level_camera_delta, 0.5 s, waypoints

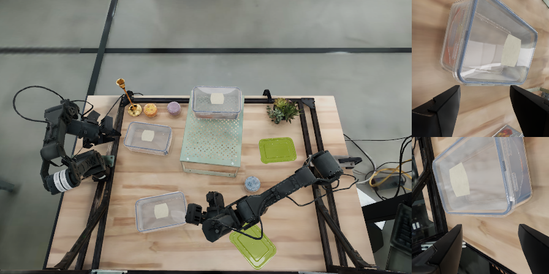R -51 910 107, -74 67 10, 66 75 -10, 45. L -373 910 421, 65 75 11, 74 -66 14, 44. Camera 1037, -1 91 42, 100 1 0

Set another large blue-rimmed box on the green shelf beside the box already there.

R500500500500500500499 L494501499499499502501
